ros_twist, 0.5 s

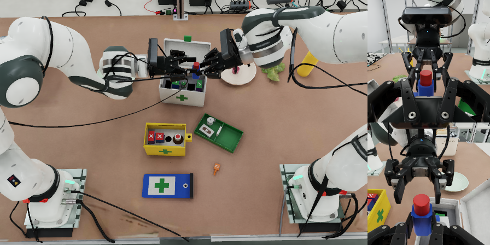R 404 -67 249, 2 86 -51, 100 -2 0, 31. L 399 -48 286, 0 -100 0, -100 0 1, 54. Camera -231 7 1070, 44 -1 -90, -3 -100 0

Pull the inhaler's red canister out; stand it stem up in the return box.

right_twist: {linear: {x: 0.000, y: 0.000, z: 0.000}, angular: {x: 0.00, y: 0.00, z: 0.00}}
right_gripper: {position: 0.000}
left_twist: {linear: {x: 0.001, y: 0.001, z: 0.000}, angular: {x: 0.00, y: 0.00, z: 0.00}}
left_gripper: {position: 0.054}
